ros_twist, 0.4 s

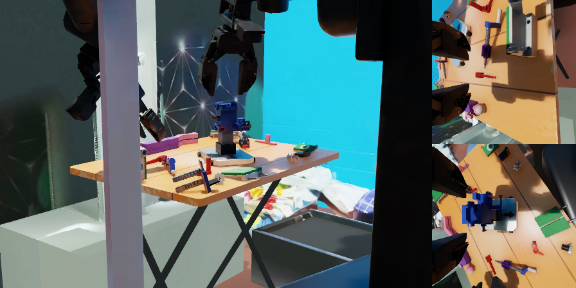R 360 19 167, 25 -9 -96, 31 95 -1, 65. L 429 196 71, 13 -57 -81, 98 19 3, 45. Camera -696 858 311, 78 -60 -20, -61 -79 0

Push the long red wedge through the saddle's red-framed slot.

right_twist: {linear: {x: 0.000, y: -0.001, z: 0.000}, angular: {x: 0.00, y: 0.00, z: 0.00}}
right_gripper: {position: 0.066}
left_twist: {linear: {x: 0.021, y: 0.009, z: -0.014}, angular: {x: 0.07, y: 0.05, z: -0.13}}
left_gripper: {position: 0.045}
